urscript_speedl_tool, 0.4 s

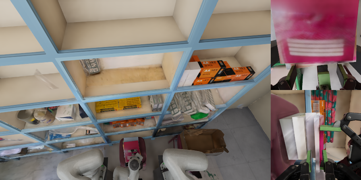R 15 1459 139, -22 7 97, -2 -100 6, 26. L -1 1452 156, -2 99 15, 99 0 14, 88. Camera 1156, 1 83 56, 100 -1 0

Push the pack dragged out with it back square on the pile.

speedl(in_tool([0.003, 0.003, 0.038, 0.00, 0.00, 0.00]), a=5) # right
rq_move(179) # right
speedl(in_tool([0.038, 0.003, 0.005, 0.00, 0.00, 0.00]), a=5) # left
rq_move(0) # left
